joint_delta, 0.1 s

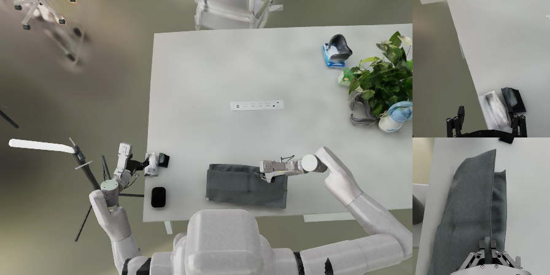R joints 47 77 -59 -111 30 13 55, 363 -194 157, 15 62 -77, 98 1 20, 9. L joints 3 16 -23 -116 16 56 -54, 465 333 122, 78 -22 -59, -27 -96 -1, 70. Camera 3 47 1225, 45 -2 -89, -4 -100 0

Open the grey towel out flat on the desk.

R425563457440480444396491
